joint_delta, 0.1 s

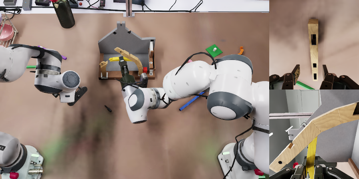R joints 60 37 6 -114 -128 104 -116, 469 50 185, 97 25 1, 2 0 -100, 16. L joints -15 3 -19 -154 63 145 38, 369 377 65, 32 39 -86, -79 62 -1, 50. Camera -188 0 1147, 45 -2 -89, -1 -100 1

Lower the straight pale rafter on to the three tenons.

R500500500500500500500484 L504548513513550507465501
